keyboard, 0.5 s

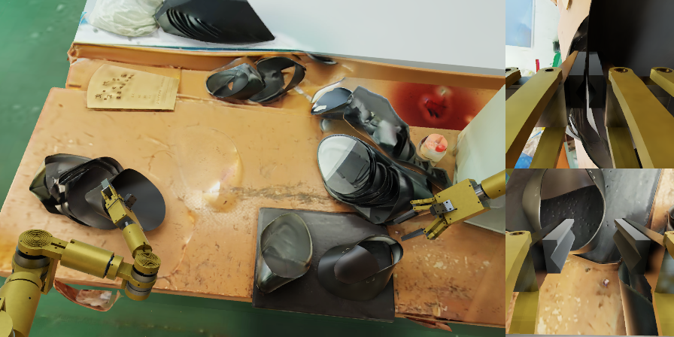R 443 1025 352, -54 83 -12, -23 -1 97, 39. L -431 1092 512, -52 42 75, 38 90 -24, 3. Camera 1179, 2 88 47, 100 -2 0

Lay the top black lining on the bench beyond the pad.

R> s1 L> r33 x3
